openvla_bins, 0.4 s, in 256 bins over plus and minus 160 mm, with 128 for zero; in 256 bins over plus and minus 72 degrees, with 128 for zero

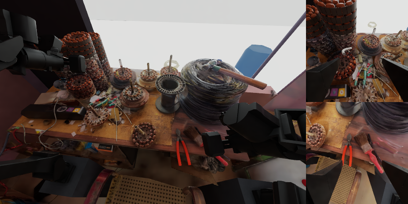R 223 131 390, -15 28 95, 98 -6 18, 80. L -336 -154 481, 9 -20 98, 99 8 -8, 86. Camera 569, 0 -65 -76

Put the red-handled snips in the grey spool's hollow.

77 181 153 126 137 127 222 128 128 128 128 128 128 255
